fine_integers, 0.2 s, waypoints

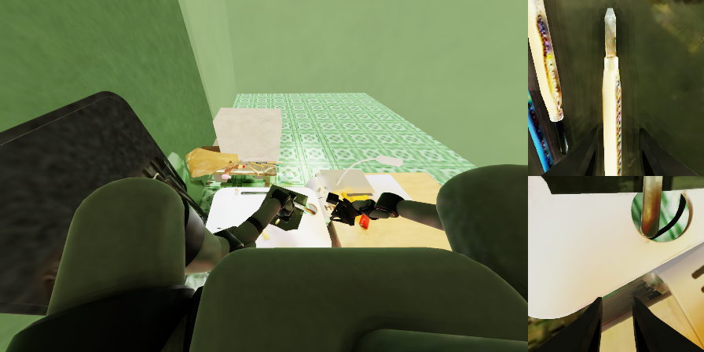R 400 -264 102, 20 38 -90, 88 -47 0, 23. L 450 -41 15, 21 -15 -97, -61 -79 -1, 31. Base. Camera 64 58 726, 69 0 -72, 0 -100 0
39990,-26352,10219,-24545,-14756,-5508,2284,45045,-4081,1490,28792,-9809,3758,3061,0,0,0

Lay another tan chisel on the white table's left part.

39992,-26385,10179,-24541,-14766,-5500,2417,45045,-4403,1589,28794,-9858,3834,2996,-1,-1,3
